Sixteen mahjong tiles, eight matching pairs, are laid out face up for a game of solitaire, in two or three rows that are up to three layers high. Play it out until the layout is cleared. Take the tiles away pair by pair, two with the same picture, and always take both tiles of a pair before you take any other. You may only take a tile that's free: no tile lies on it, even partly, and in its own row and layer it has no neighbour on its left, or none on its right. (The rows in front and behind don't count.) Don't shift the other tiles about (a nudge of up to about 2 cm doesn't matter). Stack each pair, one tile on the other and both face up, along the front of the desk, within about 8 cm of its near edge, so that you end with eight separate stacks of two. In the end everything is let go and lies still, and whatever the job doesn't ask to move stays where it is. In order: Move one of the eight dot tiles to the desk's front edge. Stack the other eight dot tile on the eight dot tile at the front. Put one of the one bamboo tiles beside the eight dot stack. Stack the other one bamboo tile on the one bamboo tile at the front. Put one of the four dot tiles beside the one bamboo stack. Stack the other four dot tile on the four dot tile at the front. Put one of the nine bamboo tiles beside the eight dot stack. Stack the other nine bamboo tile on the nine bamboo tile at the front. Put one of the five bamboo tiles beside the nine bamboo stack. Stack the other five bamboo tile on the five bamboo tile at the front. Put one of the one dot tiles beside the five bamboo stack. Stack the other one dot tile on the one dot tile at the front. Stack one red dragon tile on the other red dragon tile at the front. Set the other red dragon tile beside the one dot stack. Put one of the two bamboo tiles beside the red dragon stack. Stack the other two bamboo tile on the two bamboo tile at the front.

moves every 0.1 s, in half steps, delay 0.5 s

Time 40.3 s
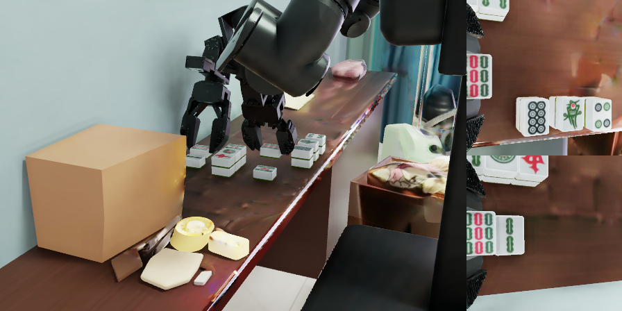C520 R479614562482588456408501539045e571536602 L522608544518588544592501461045e516535439

R510488499 L522504502501502498490
R511492497 L517504503
R511492497 L508500502
R510492499 L506498501
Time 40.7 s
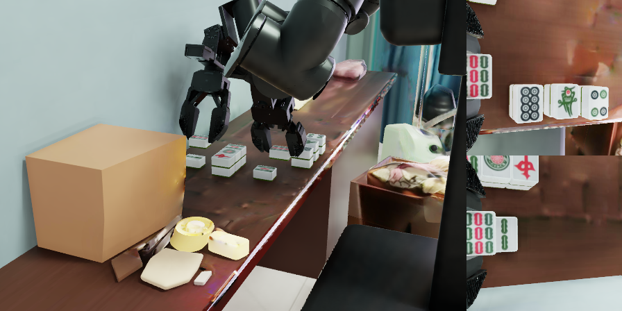C520 R478608562482588456408500539045e571535604 L526609544518588544592500461045e518537440

R511490497 L504498500
R507494500 L504498500
hold
hold
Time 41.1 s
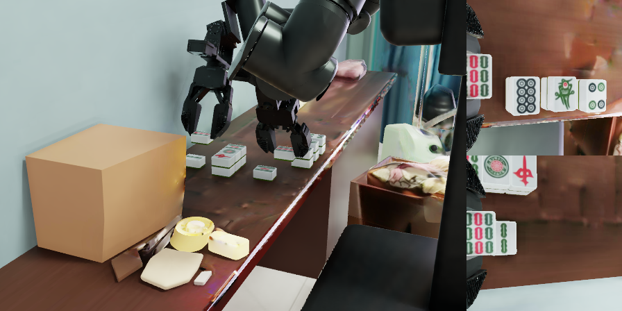C520 R480605562482588456408500539045e573535605 L529609545519588544592500460045e519537440

hold
hold
hold
hold
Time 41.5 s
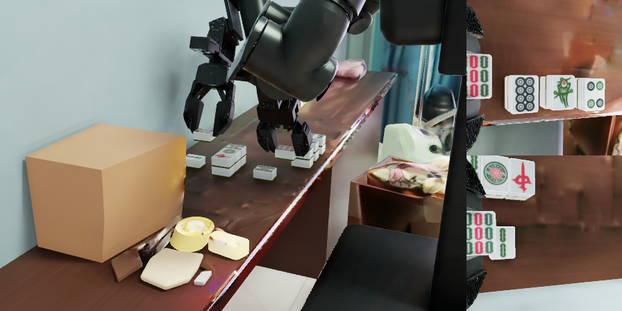C520 R481604561482588456408500539045e574535606 L530609545519588544592500460045e519537440

hold
R525500501 L513512498
R552500503 L526526495
R568504503 L532538493
R569502502 L525542494
R569500502 L511536497
R572500501497502501490 L505530499
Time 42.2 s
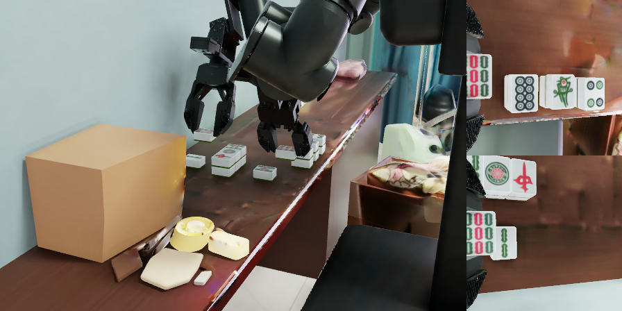C520 R482604562482588456408500539045e575535607 L530609545519588544592500460045e520538440

R571500498 L500518500500500500518
R574500497 L501508498500500500518
R570498488 L499484497500500500515
R570500481 L498464499500500500507
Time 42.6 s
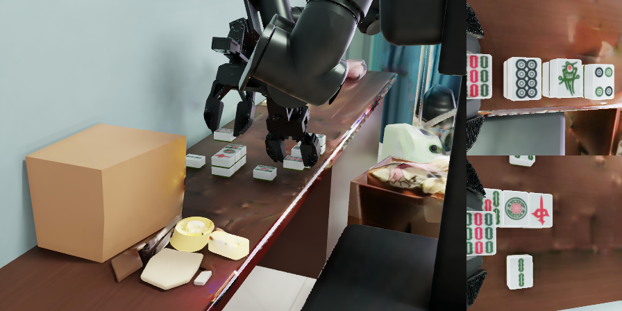C520 R495604563482588457408500539045e587536611 L535616544519588544592500460045e523539439

R564500466 L487462483
R561500460 L474470466
R557500448 L467484454
R554502444 L469486458
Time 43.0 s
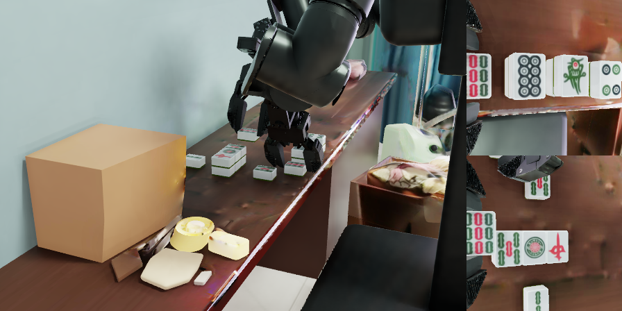C520 R509604563481588456408500540045e600535614 L535618544519588544592500460058e523539439

R549506438 L473492463
R545508436498500499490 L477494472
R541522443 L481494482
R538534453 L480494486498498499500
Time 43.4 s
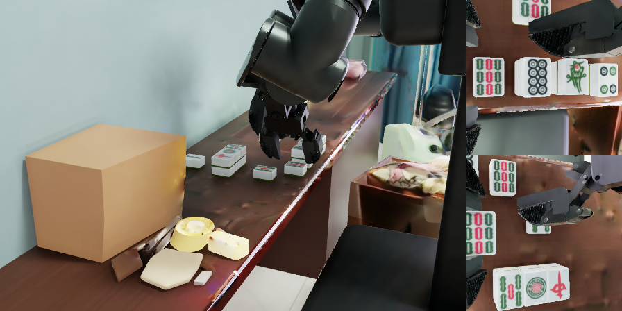C520 R522604557480588456408500540045e609535614 L533612539519588544592501460062e522536434

R523536474 L482494491
R511528490 L482492499
R500516500500502500518 L482492503
R501508498500502500518 L483492506
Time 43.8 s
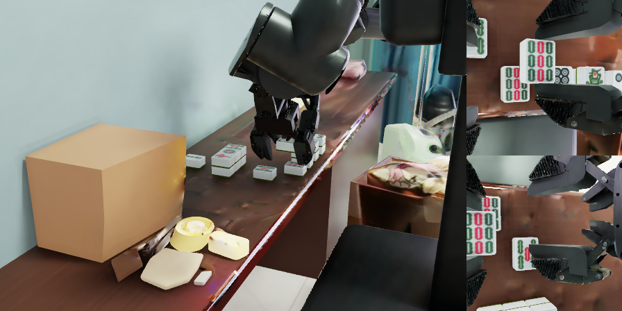C520 R531606546480588456408499540045e614536611 L527610533519588544592501460062e520532428

R500484496500500500515 L484494507500498500500
R499462497500500500507 L483494509
R482462510 L486492512
R466474529 L485492514
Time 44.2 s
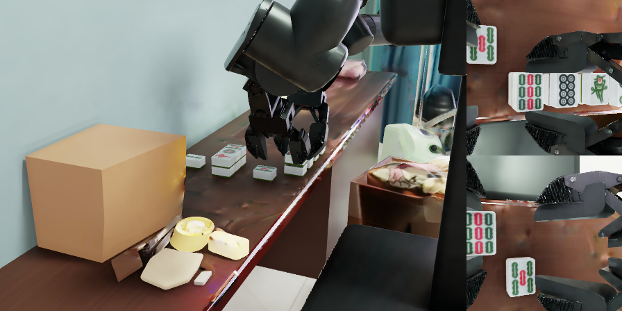C520 R534612542481588456408500540046e616538608 L525609532519588544592500461062e519530427

R457484544502498501500 L488492516
R457490544 L489492514500498500500
R466494533 L491494511
R475496527 L493496508
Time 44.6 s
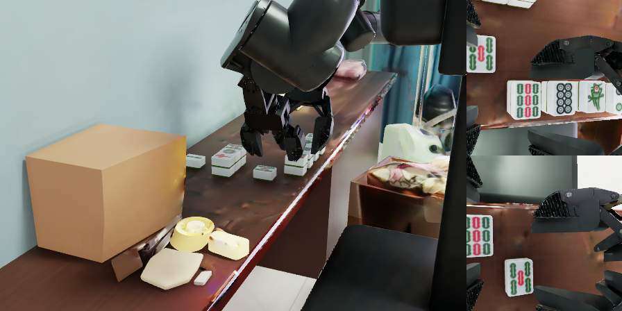C520 R535608542481588456409501540061e616537609 L522608533518588544592500461062e518530428

R478496522 L493496508
R477496523 L495496509
R482496519 L494496506
R486498515 L496498502
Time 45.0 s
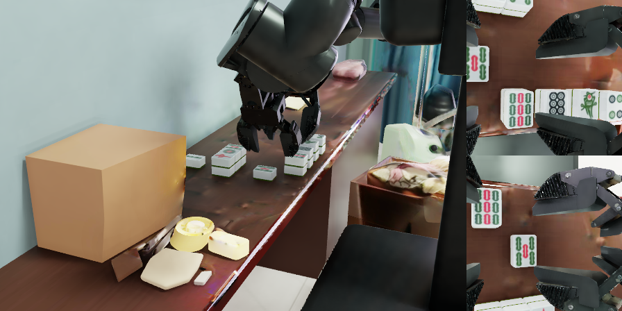C520 R528605549481588456408500539062e612536612 L521606536518588544592500462062e517531431

R488496512 L496496502
R490492508 L497496505
R489490510 L497494505
R489490510 L497494505
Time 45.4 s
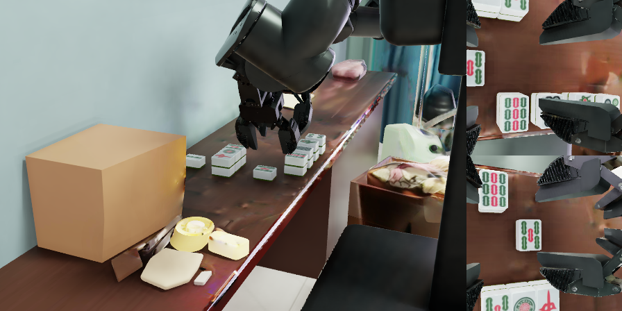C520 R524604553481588456408500539062e610535613 L520605537518588545592500462062e516532432

R491492507 L498494503
R495496504 L500496504
hold
hold
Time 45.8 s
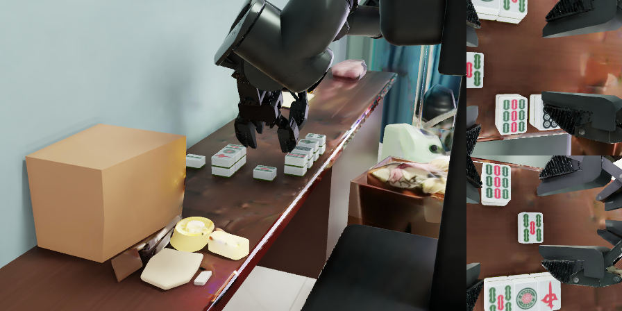C520 R522603554481588456408500539062e608535614 L519605538518588544593500462062e516532433

hold
hold
hold
hold
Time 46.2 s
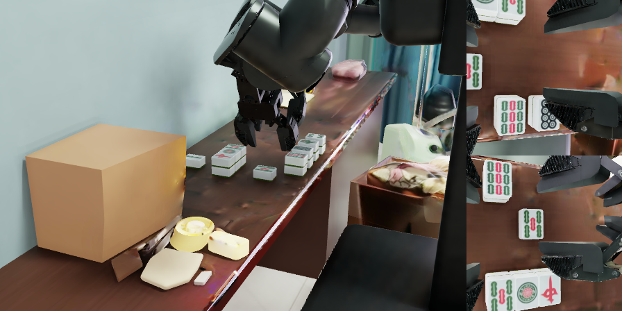C520 R521602555481588456408500539062e607535614 L519604538518588544593500462062e516532433

hold
R477504500 L495522497
R455508501500498500500 L491542495
R437510500 L491558492
R432514501 L492562490
R430518500 L495552492
R432522501500498500500 L500540496
R453530500 L503522499500498500471
R468536502 L503512499500498500471
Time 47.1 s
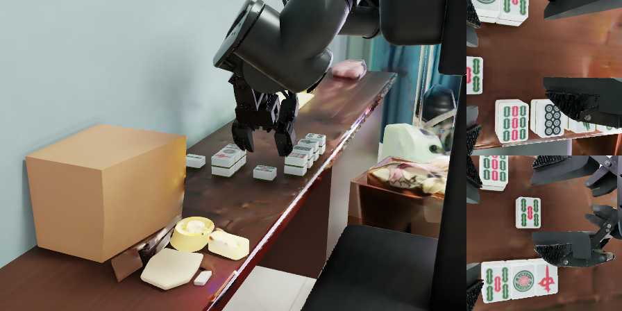C520 R515603556481588456408500539062e602536613 L518609539518588545592500462062e516532433

R487538499 L503504499500500500477
R495534497 L501500498500500500489
R502522497500500500471 L501482498500500500489
R503510495500500500471 L501464498500500500489
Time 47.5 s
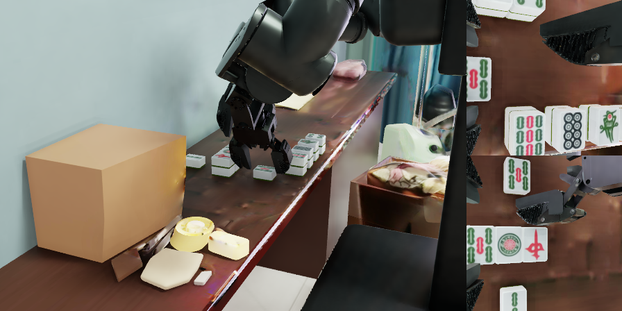C520 R502606556481588456407500538062e592538610 L516618538518588544593500462059e517533434

R503504495498498499477 L503464495
R503500495498498499490 L503474488
R502478497500500500489 L512486484500502500490
R502456497500500500490 L519494488
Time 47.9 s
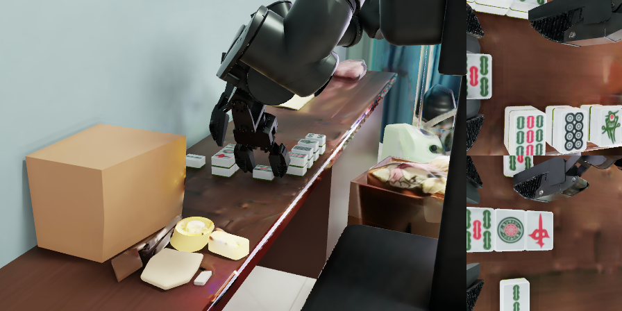C520 R498613557481588456408499538059e589539608 L517618538518588544593500463045e518534434

R498462496 L516498493
R499470506 L517500494500502500490
R507472511 L519498495
R506478510 L516498496
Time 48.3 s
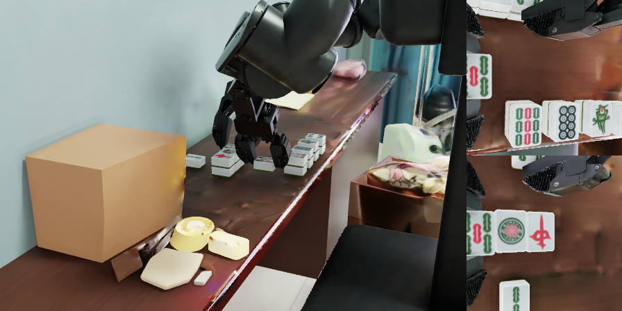C520 R499613557482588456407500538045e589539608 L517612536518588545593500463045e517532432

R507486509 L514500497
R509492512 L514500497499502502490
R511494513 L514500497
R509496508 L513498498
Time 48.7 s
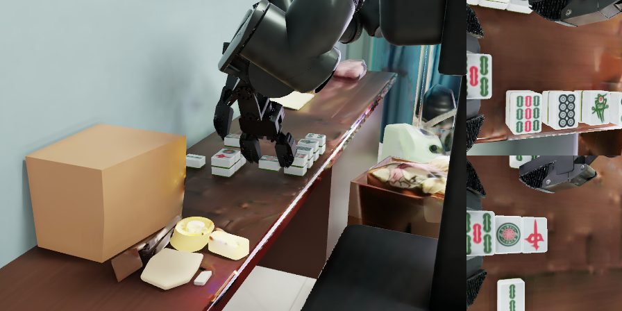C520 R500606557482588456407500537045e589537610 L521612535519588544592500462045e518532430

R509494505 L507496500
R509492505 L508494498
R509490505 L507494500
R507494504 L505496499
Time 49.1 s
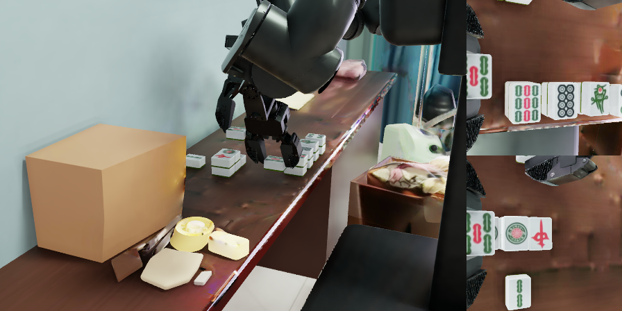C520 R501603560482588456407500538045e591536612 L523612534519588544592500461045e518532430

hold
hold
R502502497
hold
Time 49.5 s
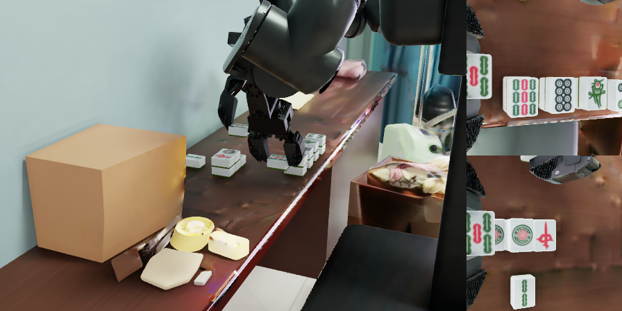C520 R502601562482588456407499537045e593535613 L525611534519588544592500461045e519532429

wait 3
R517502491 L513508494
R530502485 L524518487502502501490
R544504482 L529528487
R548506478500502500490 L523536493
R553506473 L511534497
R555504470 L505528499
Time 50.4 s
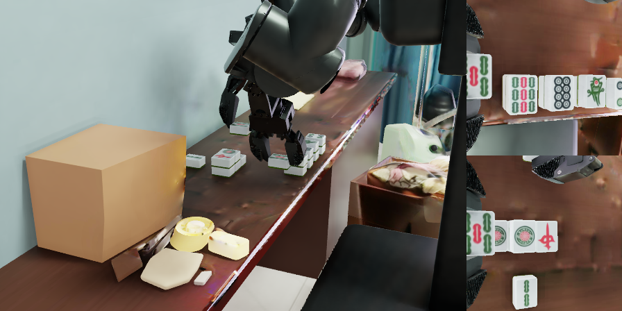C520 R503601562482588456407500538045e594535614 L525610534518588544592500461045e519532429

R553504469 L500516500499500497518
R553506466501502498490 L500508500498500499518
R549506461 L501482503500500500515
R547504456 L499460502500500500507
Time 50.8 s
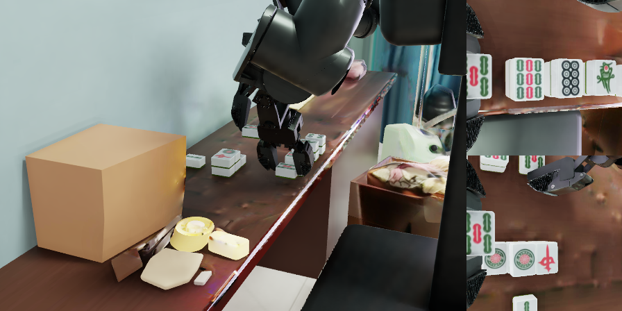C520 R511602558481588456408500538045e600535614 L530616532519588544592501460045e522532427

R534504443 L481454484
R522504432 L463462464
R508506423497500501490 L449476453
R502510427 L446482454
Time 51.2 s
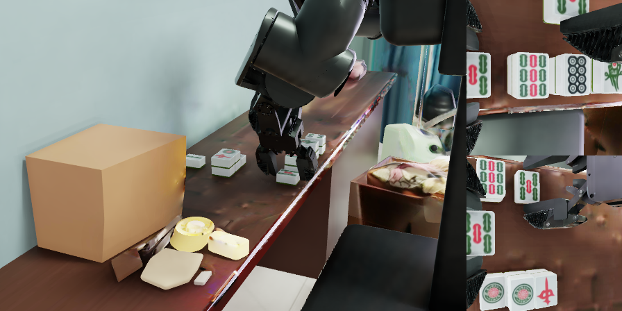C520 R522603552481588456408500540045e607536613 L530618531519588544592500460058e522532427

R506530443 L445488467
R513548454 L446492482
R512544477 L448492502
R508532491 L448492513
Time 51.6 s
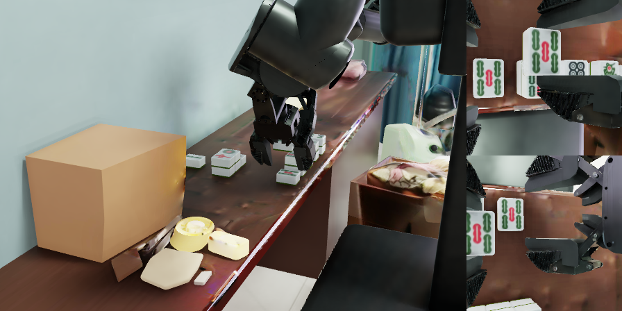C520 R528604541481588456408500540045e608539608 L526611527519588544591500459062e520528423

R500516500500502500518 L458490528502498501500
R500508500500502500518 L464490537
R500482500500500500515 L470492543
R500462500500500500507 L471492545
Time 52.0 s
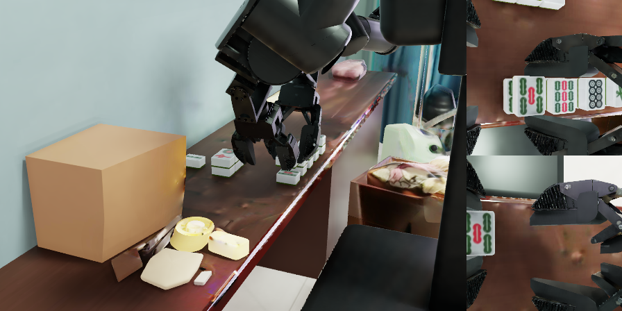C520 R529610530480588456408500540045e607543601 L517609521520588544591500459062e518522418

R487464518 L474492547
R483478536 L476492548
R474490559 L479492548
R472494567502498501500 L479492548
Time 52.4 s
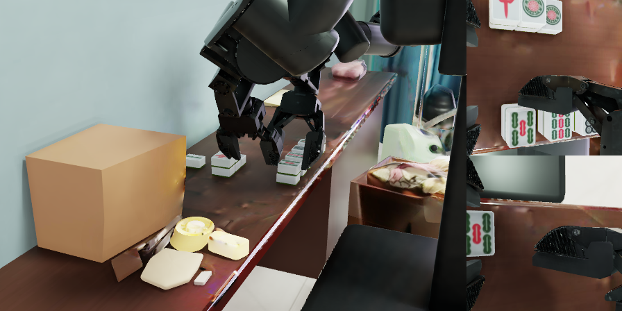C520 R530613529481588456409500540057e608544600 L509607526519588544592500460062e515524423

R470498570 L481492544500498500500
R473498565 L482492538
R480498546 L488494528
R484500539 L488494523
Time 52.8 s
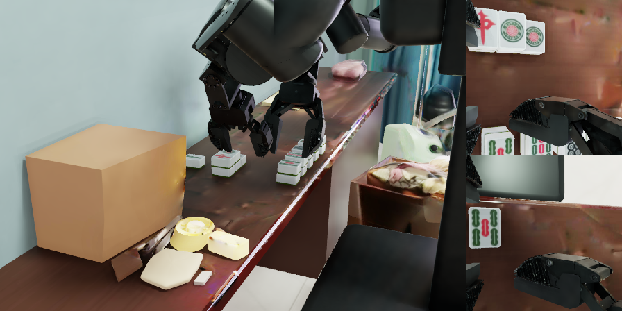C520 R528608534481588455408501540062e607542603 L505606536519588544592500460062e512528431

R487500534 L490496520
R487500534 L491494518
R487498525 L494496515
R489498522 L493496512
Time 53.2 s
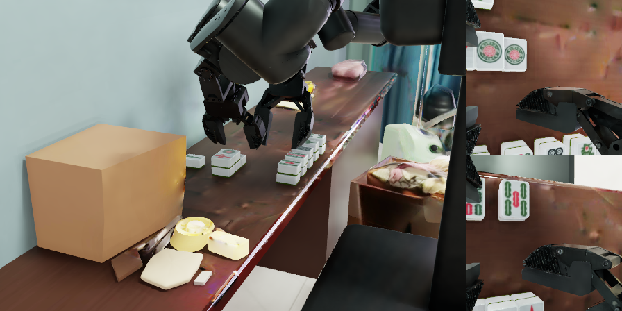C520 R524607545482588456408500539062e607539609 L502604544519588545592500461062e509530439

R494500515 L494498506
R492492516 L494492510
R490484520 L492484516
R490486517 L494486515
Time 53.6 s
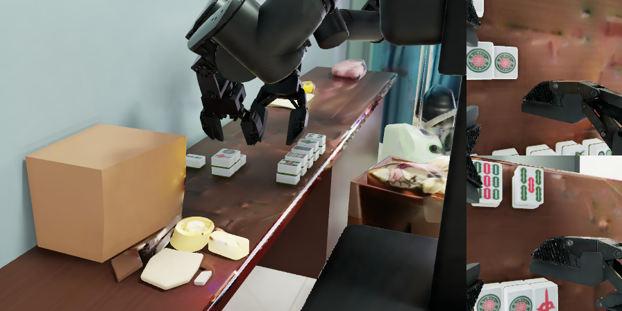C520 R522607551481588456408500539062e607537611 L500603547519588545592500461062e508530442

R493494508 L494496506
R499498502
hold
hold
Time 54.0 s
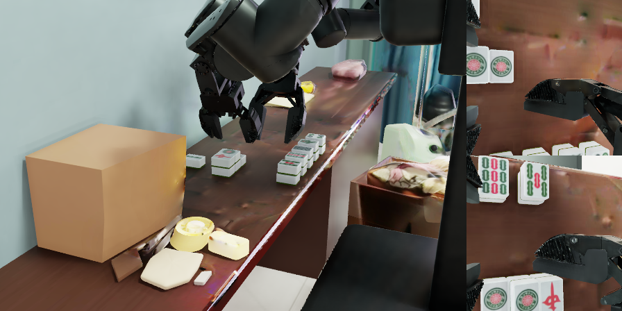C520 R521606554482588456408501539062e607536613 L500602549519588544592500461062e507530444

hold
hold
hold
hold
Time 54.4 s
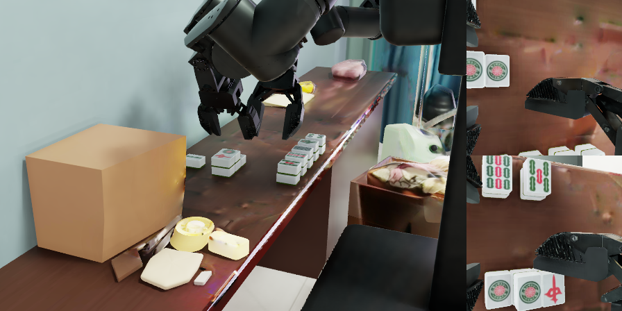C520 R520605555481588456408500539062e607536613 L499601550518588544592500461062e507530446

R492502505 L498514503
R487504511 L495530504
R480508514 L492542502
R477508514 L493548503
R476508516 L497544501
R475510518 L501536498
R474510517 L502522497500500500471
R474510517 L503510499500500500471
R470510515 L501504498500498500477
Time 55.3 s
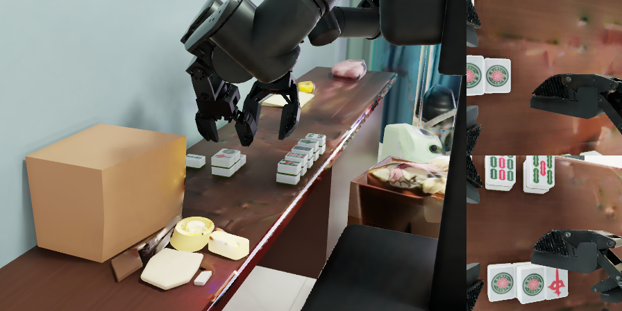C520 R517606558481588456408500539062e605535614 L497607552519588545592501461062e507531447

R471510513 L501502498500498500489
R468510507 L501478498498500499489
R467512501 L501454498498500499489
R465514481 L489440484
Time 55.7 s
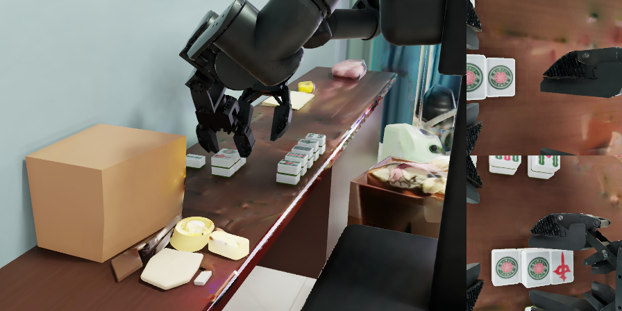C520 R513608561481588456408500539062e602536614 L497613552519588545592500461051e508533448

R461516468 L479442464
R469520463 L476466458
R479524469 L481482465
R492536481 L491494476
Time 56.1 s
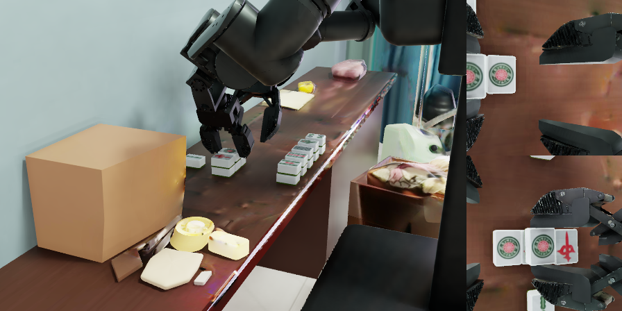C520 R506609563481588456408500539062e597536613 L498610551519588544592499461045e508532447

R498544492 L498498485
R502532501500500500471 L504498493
R504516498498498499471 L505498496
R503506495498498499477 L505498499
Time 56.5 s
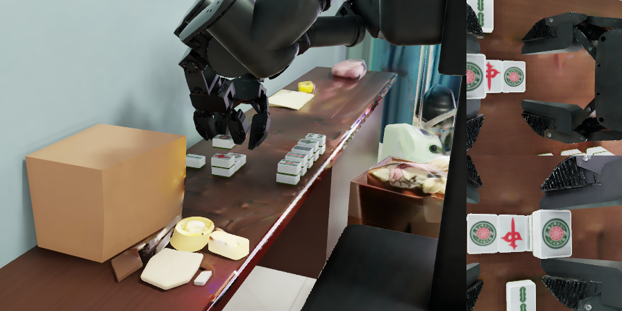C520 R500613557481588456408500539062e591539608 L494602545519588544592500461045e506528442

R503502499501500498489 L504500500
R503484499501500498489
R504470498501500498489 L503500499
R497466498 L504500500
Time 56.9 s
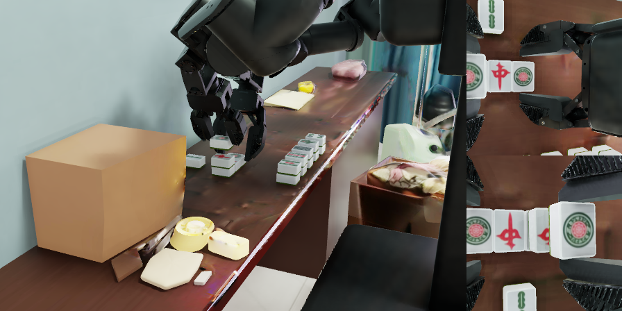C520 R499618556481588456408499539051e589540606 L493601542519588544592500461045e506527439

R496476500
R501482498
R504484498
R505484496 L503500502
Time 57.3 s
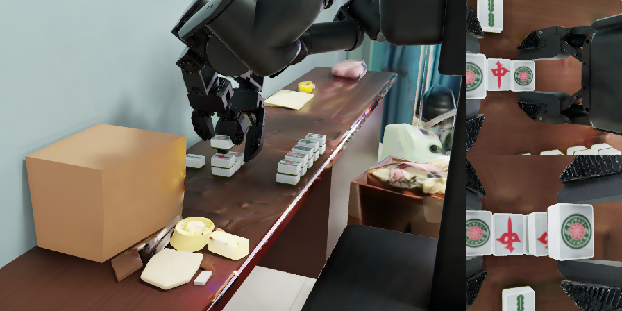C520 R499617556482588456408501539045e589540606 L494601542519588544592500461045e506527439

R505490496
R507492497 L502498501
R510492494 L502496501
R510492494 L502496501
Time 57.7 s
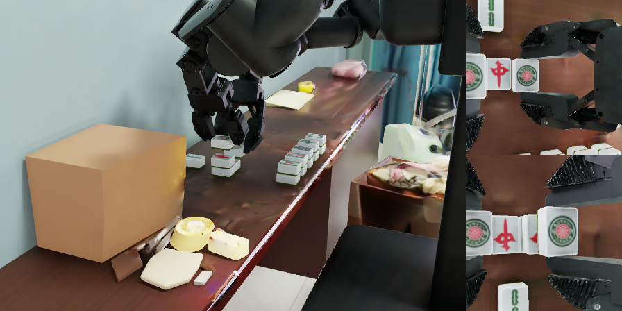C520 R499612556482588456408500539045e589539607 L494601542519588544592500461045e506527439

R508496495
R504500498
hold
hold
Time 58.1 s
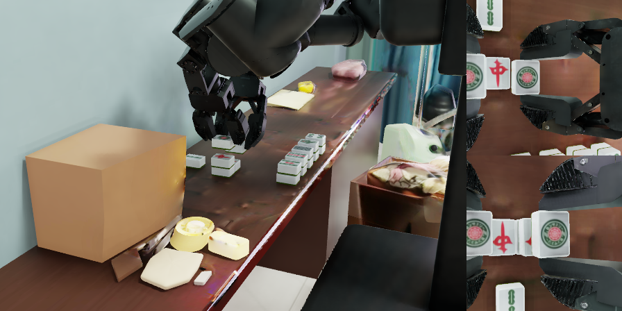C520 R500609555482588456408500539045e590539608 L494601543519588544592500461045e506527439

hold
hold
hold
R510500494 L520506482
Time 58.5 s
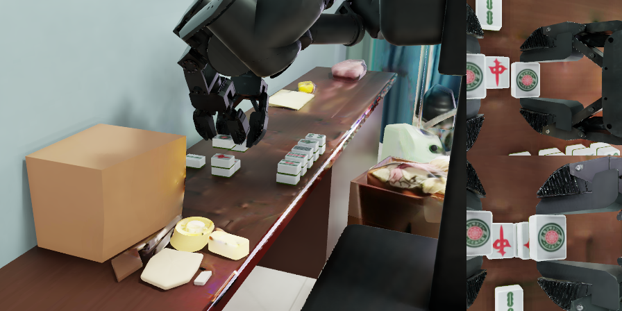C520 R501608554481588456408500539045e590539608 L495601543519588544592500461045e507527438

R515498490 L540512464
R522498487 L556518452
R524496487 L558518453
R527496481 L558516453
R527494481 L557518450
R529494482499502502490 L558518453500502500490
R529496482 L560520454
R533496480 L562524458
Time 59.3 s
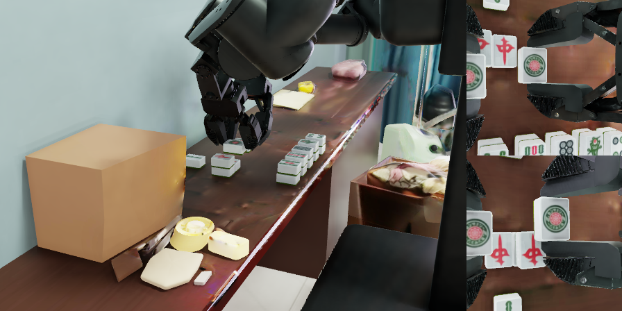C520 R504608552482588456408500539045e592539608 L502602536518588544592500461045e510527432

R532494482 L564528459
R533494480 L552544475
R533494480 L540560491
R531494479 L521554496
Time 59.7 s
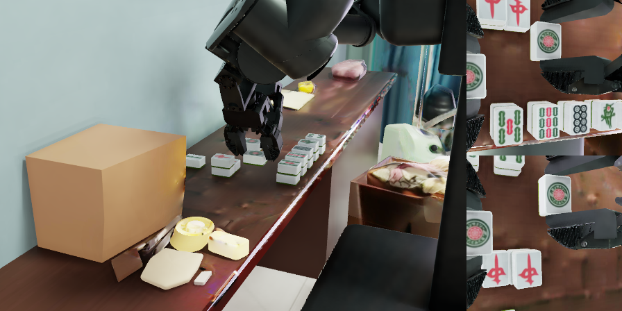C520 R510607549481588456408500539045e596540608 L513605527518588545592501461045e516525423

R531494479 L511536497
R530494476 L501518498500502500518
R531496475 L501510498500502500518
R527496467 L501486498498500499515
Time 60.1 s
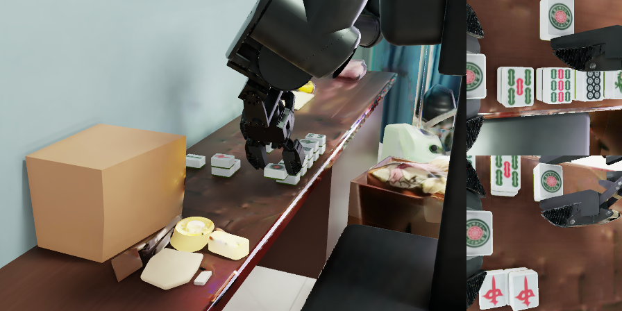C520 R516606545480588456408499540045e601540607 L523612522518588545592501460045e521524418

R524496463 L499464497498500499507
R514496445 L485456479
R506498431 L468464455
R494502424 L458480442
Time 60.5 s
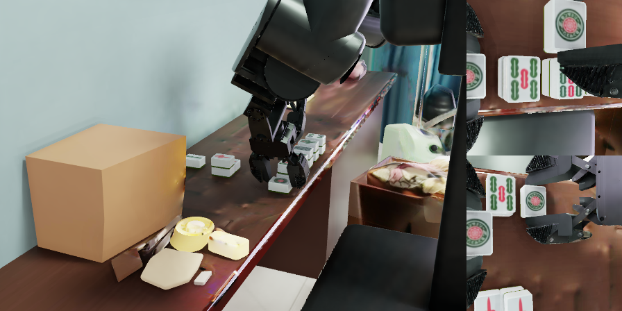C520 R522605541480588456408499540045e604541606 L525618522519587545592500460051e523526419

R486506429500500500490 L459488443
R487530443 L452494455499498502500
R492550455 L447496464
R501548479 L450494486
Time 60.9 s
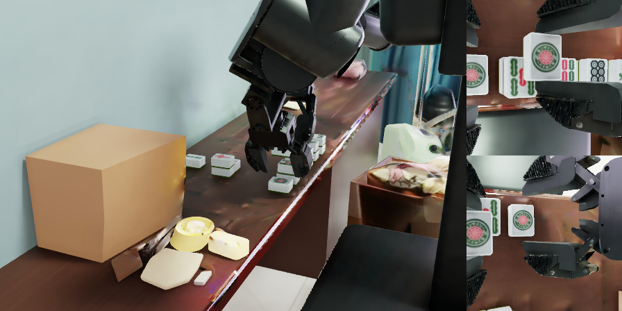C520 R526604532481588456408500540045e604543602 L524612519520587544592500460062e521523416

R504534493 L451492501
R499518502500502500518 L455488520
R498508499498502499518 L461490530
R500484500498500499515 L470492543
